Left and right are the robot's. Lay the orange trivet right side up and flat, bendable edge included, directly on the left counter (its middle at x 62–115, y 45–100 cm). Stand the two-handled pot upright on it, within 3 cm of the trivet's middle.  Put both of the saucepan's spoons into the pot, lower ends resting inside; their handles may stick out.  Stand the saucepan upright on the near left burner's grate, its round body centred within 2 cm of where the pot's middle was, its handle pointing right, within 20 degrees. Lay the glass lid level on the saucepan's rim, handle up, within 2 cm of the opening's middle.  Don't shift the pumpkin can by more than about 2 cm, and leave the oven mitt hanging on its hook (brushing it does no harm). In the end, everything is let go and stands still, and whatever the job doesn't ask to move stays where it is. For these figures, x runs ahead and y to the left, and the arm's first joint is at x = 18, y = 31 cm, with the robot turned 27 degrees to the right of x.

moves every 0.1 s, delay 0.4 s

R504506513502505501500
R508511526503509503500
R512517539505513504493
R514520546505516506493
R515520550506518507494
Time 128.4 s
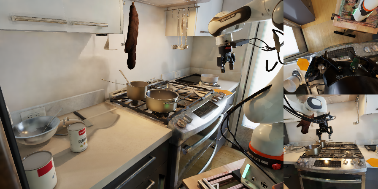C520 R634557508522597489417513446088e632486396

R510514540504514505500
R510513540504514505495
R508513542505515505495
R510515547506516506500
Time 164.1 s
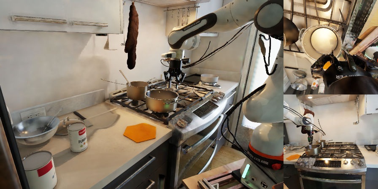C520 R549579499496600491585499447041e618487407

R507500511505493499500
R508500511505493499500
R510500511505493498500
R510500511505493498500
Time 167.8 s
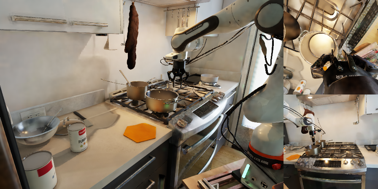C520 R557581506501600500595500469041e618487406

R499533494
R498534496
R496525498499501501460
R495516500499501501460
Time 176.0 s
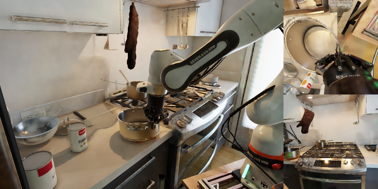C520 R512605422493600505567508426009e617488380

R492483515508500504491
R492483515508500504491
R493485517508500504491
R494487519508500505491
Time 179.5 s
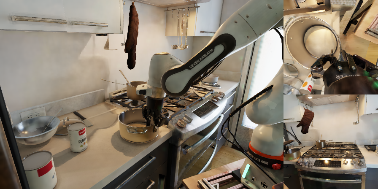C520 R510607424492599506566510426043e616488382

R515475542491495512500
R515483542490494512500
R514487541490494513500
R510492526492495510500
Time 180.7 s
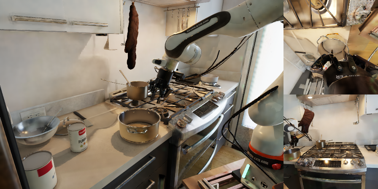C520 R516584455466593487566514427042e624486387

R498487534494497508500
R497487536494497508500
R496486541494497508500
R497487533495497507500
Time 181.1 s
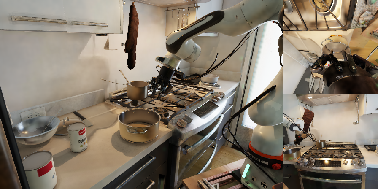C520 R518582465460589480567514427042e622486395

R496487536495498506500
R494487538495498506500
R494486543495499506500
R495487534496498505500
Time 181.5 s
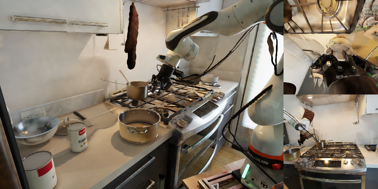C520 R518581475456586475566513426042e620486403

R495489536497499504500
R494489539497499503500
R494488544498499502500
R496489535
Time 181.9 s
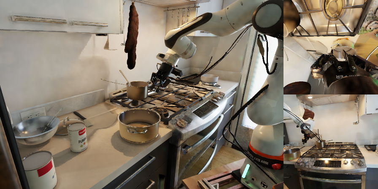C520 R517579487453584472564511424042e617488412

R496490538498500499500
R495491540498501498500
R494490546498502497500
R496490536499502498500
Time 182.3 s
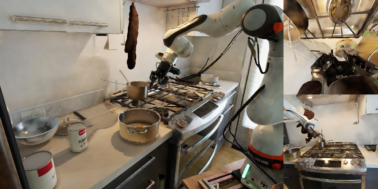C520 R515578498451582471563511423042e614490421

R496491538499502497500
R495491540498502496500
R494490546498503496500
R495490537499502497500
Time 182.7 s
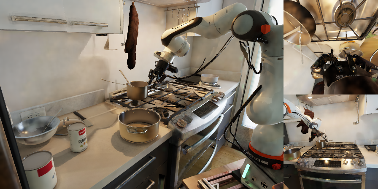C520 R514578509452583471561509421042e610494430

R495491539499502497500
R495491537499502497500
R495490537499502497500
R495490535499502497500
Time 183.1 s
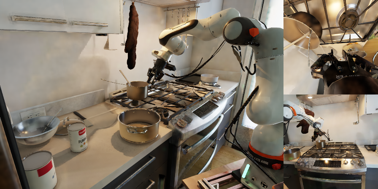C520 R512578520454584472559506419042e607499438

R496491527
R497491523
R497491519500500498500
R498490516
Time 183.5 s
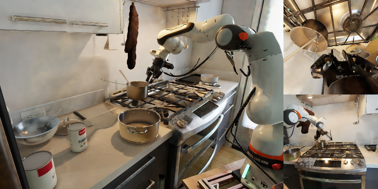C520 R511578530455585473556503417042e604506446

R499490514500500498500
R499490512
R499490512
R499490512500500499500
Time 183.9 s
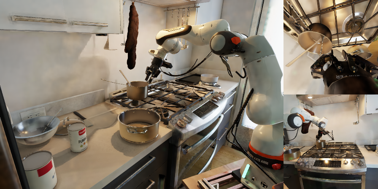C520 R510578537456586473555502416042e602512451

R500491510
R500491507
R501491504
R501491502
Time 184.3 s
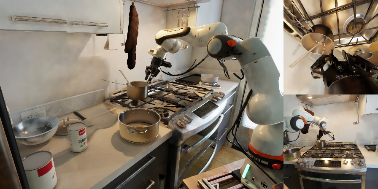C520 R509578540457586473554501416042e600516455

R502491500
R503491500
R503491500
R503491500
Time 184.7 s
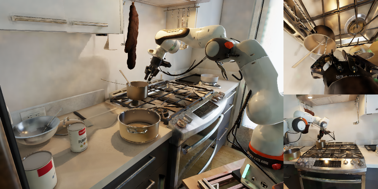C520 R509578542457586473554500416042e599519457

R503491499
R503491499
R503491499
R504491499
R504491499
R504491499
R504491499
R504491499
R503491499
R502493499
R501496499
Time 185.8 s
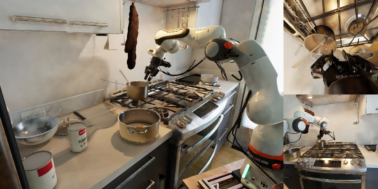C520 R508578542457586473554500416042e599519457

R501498499
R501499499
R501499499
R501499499
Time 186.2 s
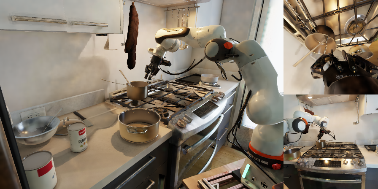C520 R509576542457586473554501416042e599519457

R501499499
R501499499
hold
R498507497
R494516495
R489529491500501499500
R484541490
R486535492
R487534493
R488531494
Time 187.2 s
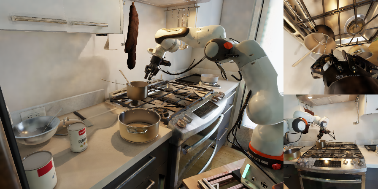C520 R508577542458587473555500416042e598519457

R488530494
R487530493
R490523495502500502460
R493515497502500502460
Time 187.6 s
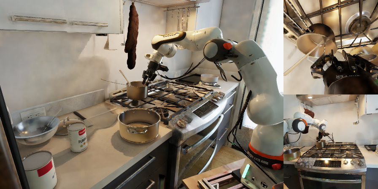C520 R504586539459587472554499416042e597520456

R496508499501500502461
R498504500501500502471
R498503501501500502481
R498503500501500502491
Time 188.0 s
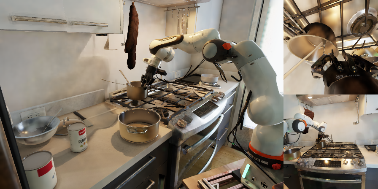C520 R501593537459587473554498416035e595520456

R499503500501500502495
R499503500501500502495
R499503500501500502495
R499503500
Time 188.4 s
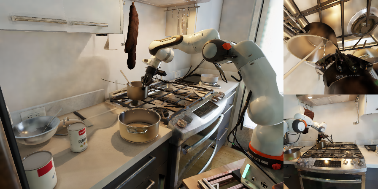C520 R501594537459587473553499415006e595520456

R499503500
R499503500
R499503500
R499503499
R499503499
R499503499
R500503499
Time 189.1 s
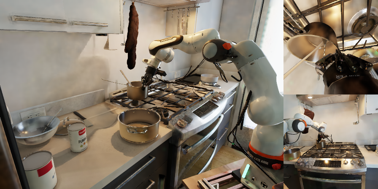C520 R501594537459587474553499415006e595520455

R499503499
R499503499
R500493499500499502495
R500483498501499502495
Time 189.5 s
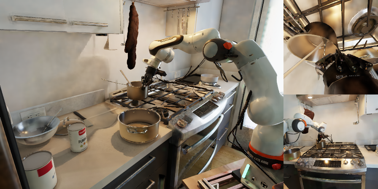C520 R501594537459587474553500415006e596519455

R501470498502499503495
R502457497503500503495
R502447497503500504495
R503441496504500504495
R502447496503500503494
R501454495502499503494
R501463495
R500469496
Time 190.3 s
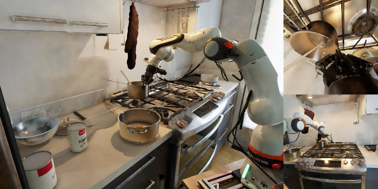C520 R501591537458587476553502415007e596518454

R500471497
R500471497
R499470498
R499469498
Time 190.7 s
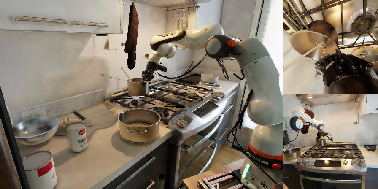C520 R501585537457587477554504416007e597515453

R499468498501500503494
R499468498501500503494
R509468487501499503494
R518467476501499503494
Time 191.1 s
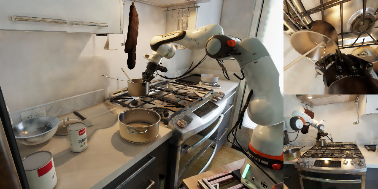C520 R502586536458587477554503416007e597515452

R527466466502498503494
R532464460502498504494
R531463460503498505494
R531464458503498505494
R531465457503498505494
R529467460503498505494
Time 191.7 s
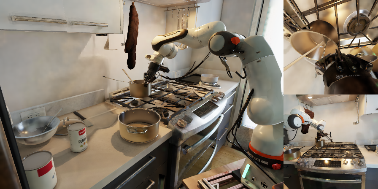C520 R506587532459588475554501416007e600510449

R529467460503498506494
R529467461503499506494
R526466463504499506494
R527466463504499506494
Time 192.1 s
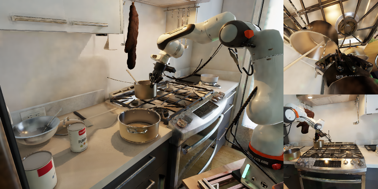C520 R516585521461588474556500417007e606501439

R527465463504498506494
R525465465504498506494
R523465468504499506494
R519466472504499506494
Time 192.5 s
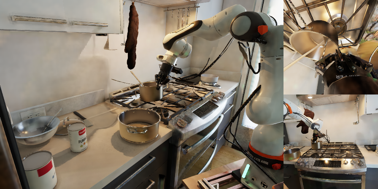C520 R526585510461588472558500418007e612494429

R515466477504499507494
R511466482504499507494
R508466487504500507494
R502466493504500507494
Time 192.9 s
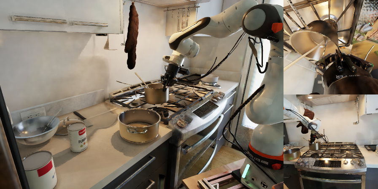C520 R535585499462588471559499419007e617489419

R498469498504500507494
R495472501504500507494
R494474503504500507494
R494475503504500507494
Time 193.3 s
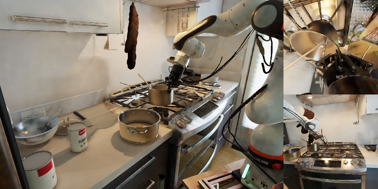C520 R541585492463588471560499420007e620487411

R494475503504500507494
R493474504504500507494
R492471505504500507494
R491468506505500507494
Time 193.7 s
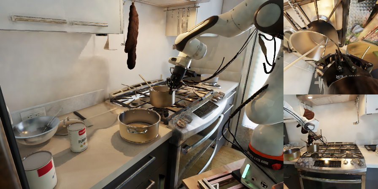C520 R542587490463588471560499420007e620487409

R490465507505500507494
R490464507504500507494
R489464507504500507494
R489464507504500507494
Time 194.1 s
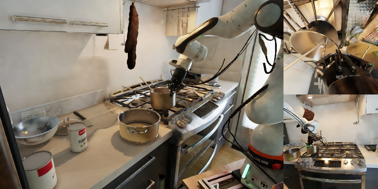C520 R543589489463588471560499420007e621487409

R489464507504500507494
R489464507504500507494
R490467506504500507494
R490470504504500507494
R491475504504500506494
R493482503503500505494
R494488503502500504494
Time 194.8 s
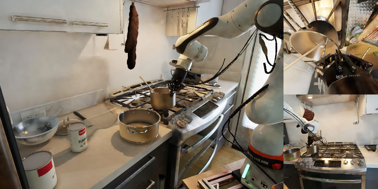C520 R543589489462588471560500420007e621487409

R493489504502500504494
R493490504502499504494
R491490506502499504494
R491489506502499504494
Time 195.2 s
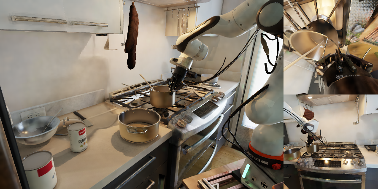C520 R543587489460588473560502420007e621486407

R490490507502500504494
R489492507502500504494
R489492507502500504494
R488492507502499504494
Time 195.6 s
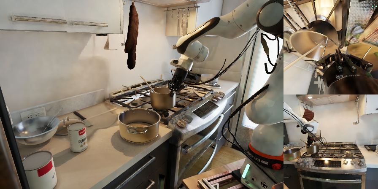C520 R544589489461588473560502420007e621486407

R488493507502499504494
R488493507502499504494
R488496507501500504494
R500500500500500500494
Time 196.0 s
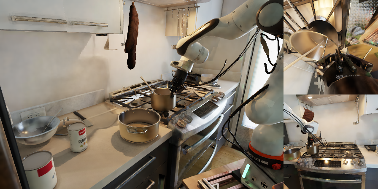C520 R544591489461588473560502420007e621487408

hold
hold
R498497501
R497496501
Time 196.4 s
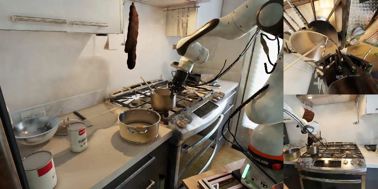C520 R544592489460588473560503420007e621487408

R497495501
R495492502
R493488503
R490486504
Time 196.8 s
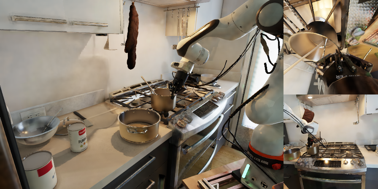C520 R545593488461588473559502420006e621487408

R488483505
R486484507
R483484508
R484488508
R485491508
R486492508
R488495508
R490497508
R491498507
R491497507
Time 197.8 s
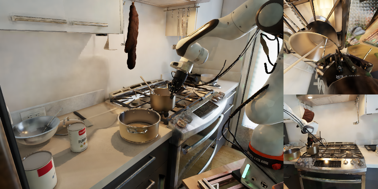C520 R544592488461588473560502420006e621487408

R491497507
R491496506
R491496506
R491496506
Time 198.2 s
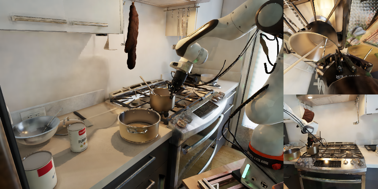C520 R543593489461588473560503420006e621487408

R491496506
R491496506
R491496506
R493496505
R495496504
R498496502
R499496501
R499496501
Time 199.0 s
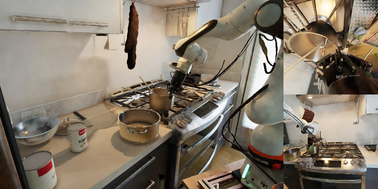C520 R542593489461588473560503420006e620487409

R499496501
R499495501500501500516
R500495501500501500516
R500494501500501500536
R503497498499501499527
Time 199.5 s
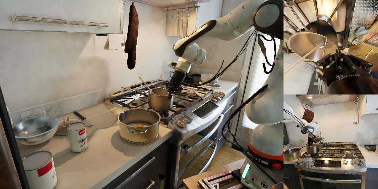C520 R541593490461588473561503420006e620487410

R511491498498501499518
R517483499497501498508
R514470501497504497500
R509461503498507496500
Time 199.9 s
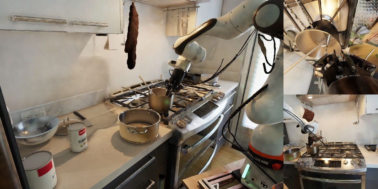C520 R540590492459588475560505421029e620487410

R493473498500509494500
R479488492500511492500
R468505486500511491500
R474514488500509492500
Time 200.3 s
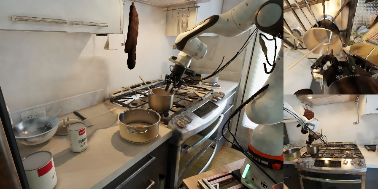C520 R540583495457588477559507419042e621487408

R473515491499508493500
R472513495498509493500
R466511497498510492500
R473511499498508493500
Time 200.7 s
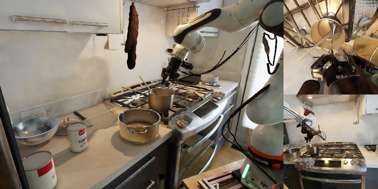C520 R532574494458589483551508414042e621486405

R471510499498508493500
R473509500497507493500
R474508501497507493500
R475509501497506493500
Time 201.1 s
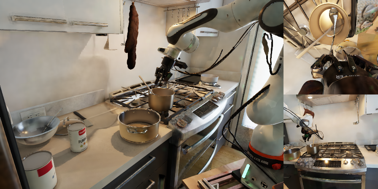C520 R521573492460591487544507411042e619487406

R481511502497505494500
R486512502497505494500
R490513502497504494500
R493513502498503495500
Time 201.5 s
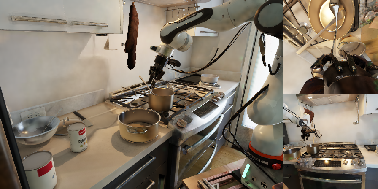C520 R512570491462592489539505408042e616487409

R494514501498503495500
R496514500498503495500
R496514500498503494500
R496514500498503494500
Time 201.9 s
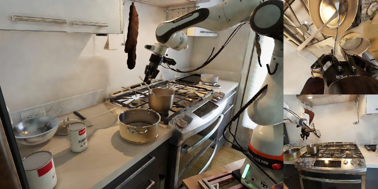C520 R505569491463592490535504407042e613488413

R498515500498502495500
R501516500497501495500
R505516501497501495500
R506517501497501495500
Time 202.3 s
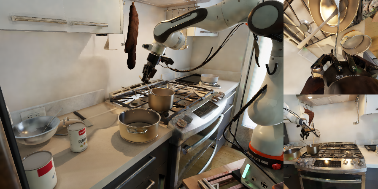C520 R502568491464593491533504406042e612489414

R507516500498501495500
R508516499498501495500
R508516499498501495500
R508516499498501495500
